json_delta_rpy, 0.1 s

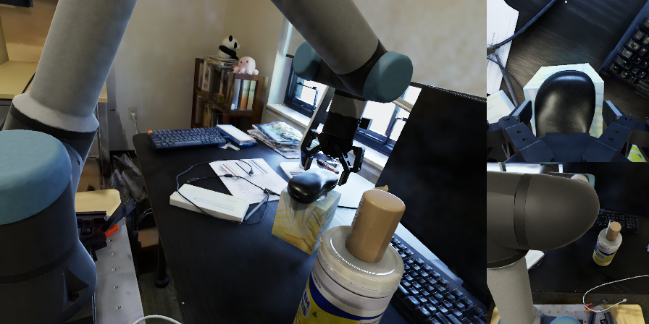R 582 53 167, -10 -3 -99, 36 -93 -1, 85. Camera 85 -367 448, 48 77 -41, 87 -46 14

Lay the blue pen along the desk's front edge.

{"arm": {"position": {"x": -3.9, "y": 8.7, "z": 17.6}, "rotation": {"roll": 0.2, "pitch": -0.5, "yaw": 1.2}}}
